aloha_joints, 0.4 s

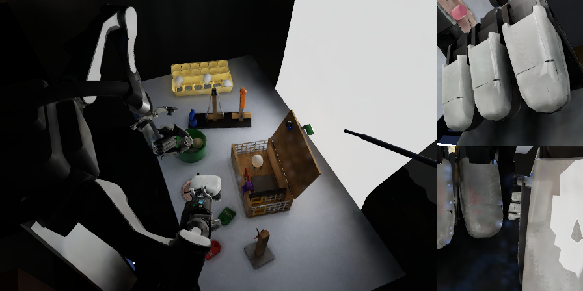R joints -54 -44 30 -17 29 -65, 235 -110 69, -41 26 -88, -56 -83 2, 12, tips 34 90 67, 35 52 72, 22 72 5, 35 72 -11, 51 70 -24. L joints 80 -51 38 -141 63 -25, 267 118 124, 66 -18 -73, -33 -94 -6, 33, tips 37 -100 72, 37 -41 74, 19 -71 12, 34 -70 -2, 41 -78 -26. Camera 122 -570 1023, 22 56 -80, 93 -37 0
[1.399, -0.893, 0.657, -2.464, 1.099, -0.441, 0.35, 0.037, -0.100, 0.072, 0.037, -0.041, 0.074, 0.019, -0.071, 0.012, 0.034, -0.070, -0.002, 0.041, -0.078, -0.026, -0.943, -0.775, 0.525, -0.292, 0.513, -1.133, 0.12, 0.034, 0.090, 0.067, 0.035, 0.052, 0.072, 0.022, 0.072, 0.005, 0.035, 0.072, -0.011, 0.051, 0.070, -0.024]

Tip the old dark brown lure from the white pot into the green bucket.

[1.470, -0.757, 0.600, -2.496, 1.163, -0.738, 0.16, 0.037, -0.101, 0.072, 0.037, -0.041, 0.074, 0.019, -0.071, 0.012, 0.034, -0.070, -0.002, 0.041, -0.078, -0.026, -1.018, -0.857, 0.564, -0.201, 0.556, -1.248, 0.00, 0.035, 0.090, 0.067, 0.035, 0.052, 0.072, 0.022, 0.072, 0.005, 0.035, 0.072, -0.011, 0.051, 0.070, -0.024]
